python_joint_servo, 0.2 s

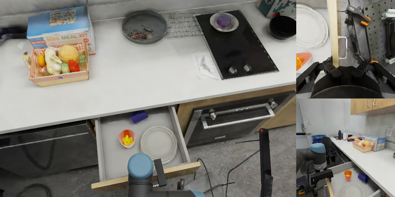R joints -208 -108 153 -134 -90 78, 274 2 -49, -3 0 -100, -96 28 3, 85. Camera 129 55 891, 45 -24 -86, -47 -88 0
arm.servo_j([-3.639, -1.877, 2.669, -2.334, -1.579, 1.359])
arm.gripper.move(0.085)

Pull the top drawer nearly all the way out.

arm.servo_j([-3.649, -1.915, 2.686, -2.313, -1.581, 1.349])
